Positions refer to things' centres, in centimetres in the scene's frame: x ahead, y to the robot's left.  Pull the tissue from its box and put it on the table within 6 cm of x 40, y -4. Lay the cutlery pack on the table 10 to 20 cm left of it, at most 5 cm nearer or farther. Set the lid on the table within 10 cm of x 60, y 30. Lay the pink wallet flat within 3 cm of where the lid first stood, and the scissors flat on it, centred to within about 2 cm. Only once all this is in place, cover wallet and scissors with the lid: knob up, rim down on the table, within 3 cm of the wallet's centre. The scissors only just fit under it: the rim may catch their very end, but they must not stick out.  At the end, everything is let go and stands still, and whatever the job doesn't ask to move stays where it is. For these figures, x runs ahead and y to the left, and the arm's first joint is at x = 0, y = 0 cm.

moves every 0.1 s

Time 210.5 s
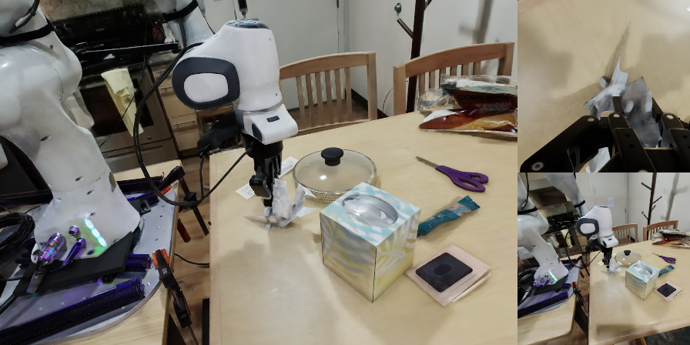C532 R489604385498600500534501594027e426446383

R502513506500502497490
R502511505500502497490
R502508505500502498490
R502506505500502498490
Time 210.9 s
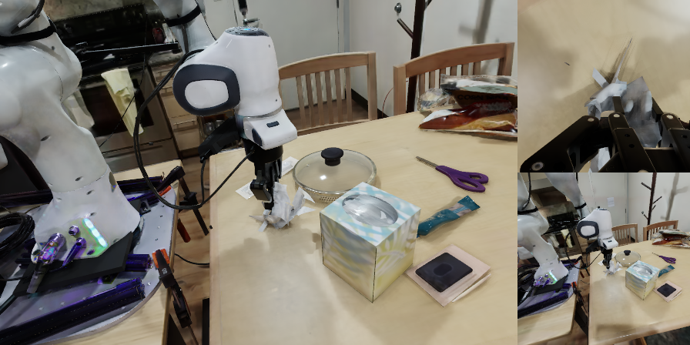C532 R489607385498600500534501594027e429447383

R502504504500502498534
R502504504500502498534
R502504504500502498533
R503503504500502498525
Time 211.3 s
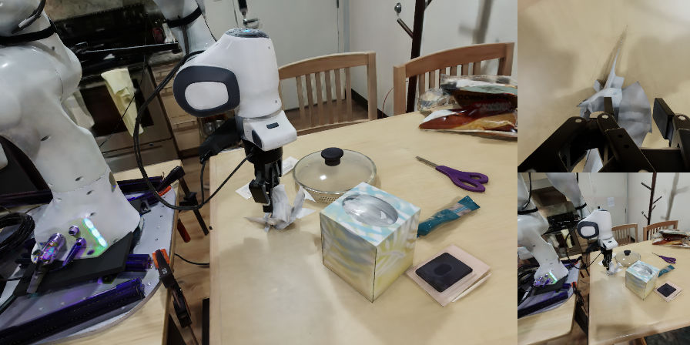C532 R489607385498600500534501594048e429447383

R503502504500502498517
R502501503500501498508
R501500502
hold
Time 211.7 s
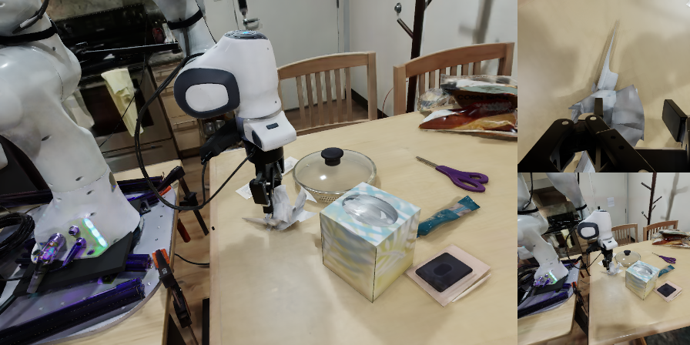C532 R490608386500600500535500594060e430448384

hold
hold
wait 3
R497498499
R494498499
